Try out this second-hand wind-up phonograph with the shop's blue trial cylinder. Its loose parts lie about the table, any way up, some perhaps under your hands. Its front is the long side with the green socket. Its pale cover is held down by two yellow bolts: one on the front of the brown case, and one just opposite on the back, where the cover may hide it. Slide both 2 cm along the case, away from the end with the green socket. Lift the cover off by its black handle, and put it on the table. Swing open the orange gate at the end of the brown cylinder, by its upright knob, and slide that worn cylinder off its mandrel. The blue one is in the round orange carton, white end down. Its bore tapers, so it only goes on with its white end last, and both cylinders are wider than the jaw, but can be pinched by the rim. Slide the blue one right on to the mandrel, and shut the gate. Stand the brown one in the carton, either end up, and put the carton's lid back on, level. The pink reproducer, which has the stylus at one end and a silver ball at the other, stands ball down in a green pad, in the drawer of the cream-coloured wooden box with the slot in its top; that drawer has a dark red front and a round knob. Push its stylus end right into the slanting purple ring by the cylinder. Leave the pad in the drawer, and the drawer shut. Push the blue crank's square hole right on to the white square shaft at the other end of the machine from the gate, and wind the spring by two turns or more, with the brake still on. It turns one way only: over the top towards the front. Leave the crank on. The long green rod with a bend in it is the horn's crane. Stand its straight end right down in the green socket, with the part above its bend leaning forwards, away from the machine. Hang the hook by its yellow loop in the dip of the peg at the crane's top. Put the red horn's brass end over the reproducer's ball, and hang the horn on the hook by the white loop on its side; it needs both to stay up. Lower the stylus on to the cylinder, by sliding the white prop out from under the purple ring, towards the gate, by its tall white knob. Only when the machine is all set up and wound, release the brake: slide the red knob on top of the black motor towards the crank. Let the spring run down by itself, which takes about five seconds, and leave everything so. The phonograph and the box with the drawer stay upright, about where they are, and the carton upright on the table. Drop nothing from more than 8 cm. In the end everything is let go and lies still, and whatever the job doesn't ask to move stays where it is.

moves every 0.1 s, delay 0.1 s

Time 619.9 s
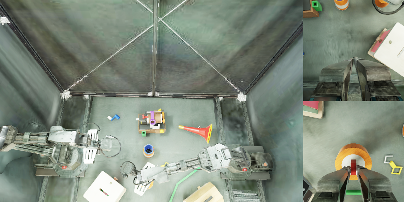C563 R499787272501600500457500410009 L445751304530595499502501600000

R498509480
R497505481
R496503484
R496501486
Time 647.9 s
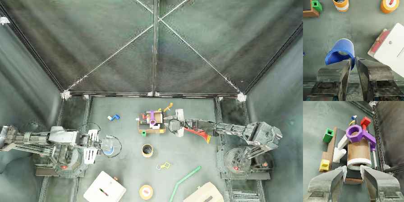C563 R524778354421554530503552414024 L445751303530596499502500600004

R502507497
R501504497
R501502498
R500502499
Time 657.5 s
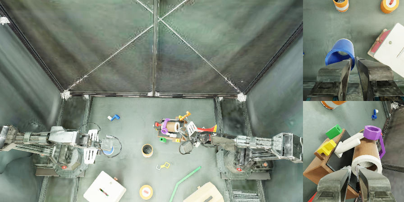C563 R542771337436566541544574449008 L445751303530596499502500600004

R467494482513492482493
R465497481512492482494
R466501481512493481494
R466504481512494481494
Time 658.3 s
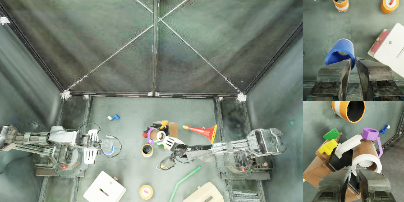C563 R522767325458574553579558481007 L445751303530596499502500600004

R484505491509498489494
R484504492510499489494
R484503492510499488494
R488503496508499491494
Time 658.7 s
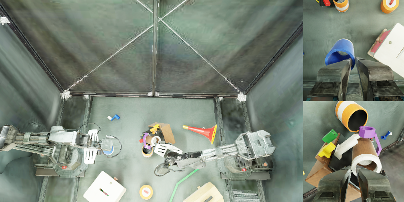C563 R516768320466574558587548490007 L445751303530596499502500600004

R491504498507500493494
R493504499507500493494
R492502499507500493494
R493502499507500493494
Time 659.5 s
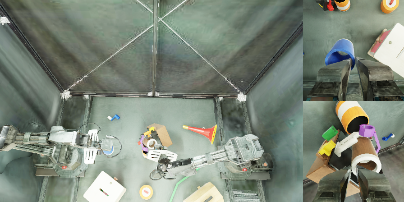C563 R512768317475571566593537495007 L445751303530596499502500600004

R495504494503498497494
R496505495502499498494
R496505495502499498494
R496504496502499498494
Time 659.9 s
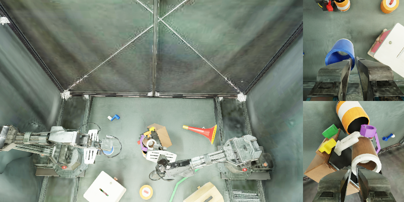C563 R511768317476570567593536496007 L445751303530596499502500600004

R497505496502499498494
R497505496
R498504496
R499503496
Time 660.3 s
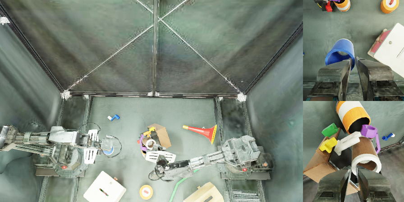C563 R510768317476569568594535497007 L445751303530596499502500600004

R500504496
R499503495
R501502498498498500494
R502501501497497500494
R504500503496497500494
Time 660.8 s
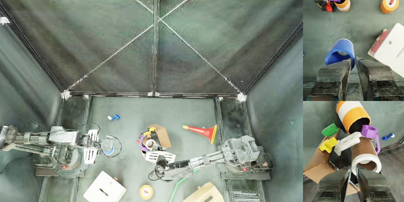C563 R510769317476570568594535498007 L445751303530596499502500600004

R505497506497498501494
R506496510496498501494
R508494512496498502494
R509493513496499502494
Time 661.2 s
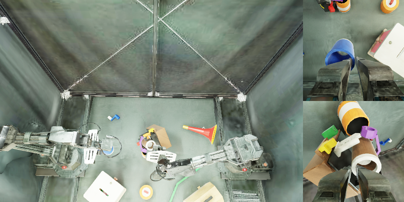C563 R510769316472572563594535502007 L445751303530596499502500600004

R509493513495499502494
R510494515495499501494
R510494515495499501494
R510494516495500501494
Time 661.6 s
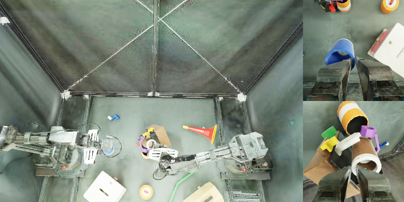C563 R511768317467575557593537505007 L445751303530596499502500600004

R510495517495500501494
R510495519496501501494
R511495521496501501494
R511494522495501501494
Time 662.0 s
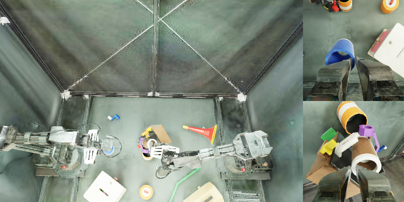C563 R512767318463578550592538507007 L445751303530596499502500600004

R510494523495502501494
R511494524495502501494
R510495524495502501494
R511495523496502501494
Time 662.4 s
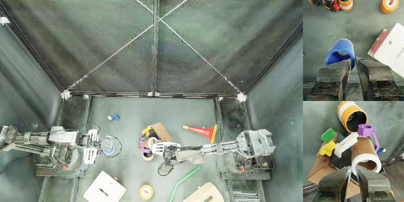C563 R513766320461581544591539509007 L445751303530596499502500600004

R510495523496502501494
R510496523495502501494
R510496522495502501494
R510497521494501501494
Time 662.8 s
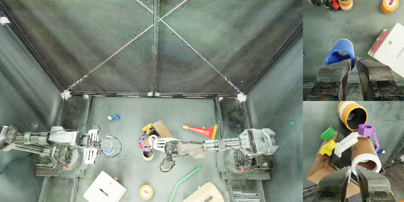C563 R513765323459583538591541510007 L445751303530596499502500600004

R510498520493500500494
R509498518495501500494
R509499515497503500494
R508499513499504500494
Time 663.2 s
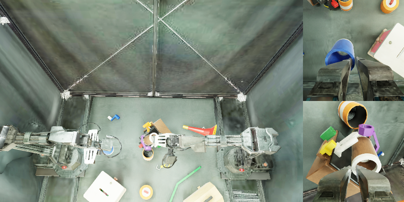C563 R514764326457585531590542511007 L445751303530596499502500600004

R508499512499504500494
R507499512500504500494
R507499512500504500494
R506499510500503500494
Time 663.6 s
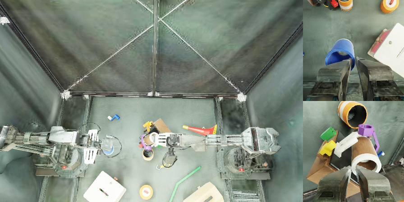C563 R514764326457585531590543510007 L445751303530596499502500600004

R505500507
R504502504
R502502500
R501502500
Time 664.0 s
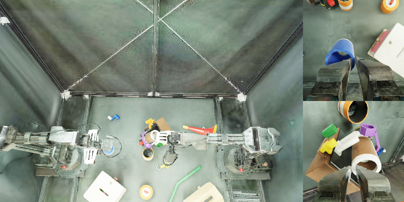C563 R516763329457584532590543508007 L445751303530596499502500600004

R501502500
R501502500
R501502500
R501502503498499499494
R501502505496498499494
R501501508494497500494
R499500510493498500494
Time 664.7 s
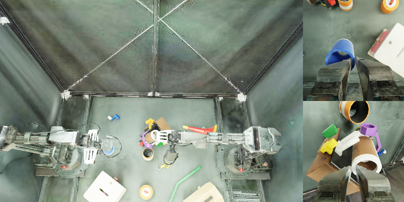C563 R516763329457585529590543509007 L445751303530596499502500600004

R499500510493499500494
R499501508494499500494
R497501506494498500494
R497502505494497500494
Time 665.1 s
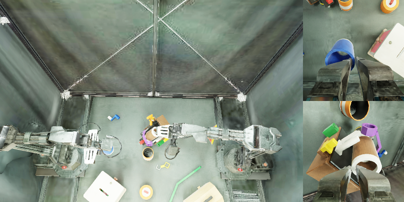C563 R517763333456587522590544507007 L445751303530596499502500600004

R496502505494497500494
R496502505494497500494
R496503505494497500494
R496503504494497500494
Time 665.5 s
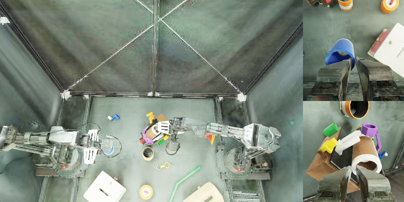C563 R517763336455588516590544506007 L445751303530596499502500600004

R496503504494498500494
R496502503494497499494
R495502503494497499494
R495503503494497499494
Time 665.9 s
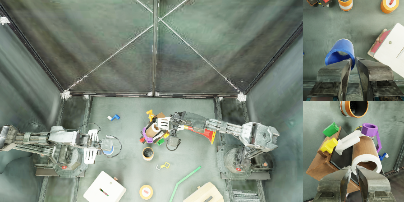C563 R517763339455589509590544505007 L445751303530596499502500600004

R495503503494497500494
R495503503494496500494
R495503503494496500494
R495503503494497499494
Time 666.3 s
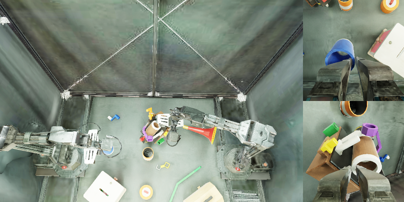C563 R517764343455589502589545503007 L445751303530596499502500600004

R495503502494497499494
R497503502494499500494
R499502500493500501494
R500502499493501501494
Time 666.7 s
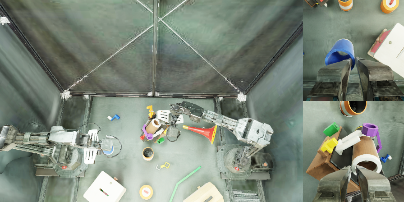C563 R517764346456590496590544499007 L445751303530596499502500600004

R500502498492503501494
R501502499492504502494
R501501499492505502494
R501502498492505502494
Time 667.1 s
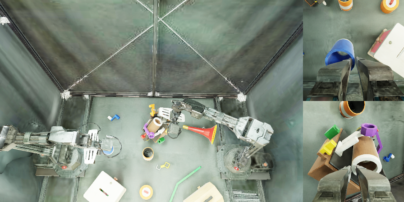C563 R520765347455589491589544491007 L445751303530596499502500600004

R501501498492505502494
R502500499491505502494
R502500499491506502494
R502500499491506502494
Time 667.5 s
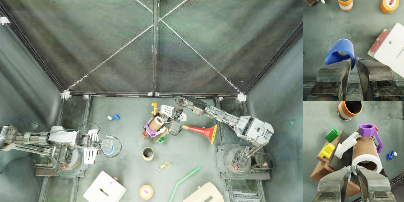C563 R522766348453587486587544480007 L445751303530596499502500600004

R502500499492505502494
R502500499491505502494
R502500499491505502494
R501500499491505502494
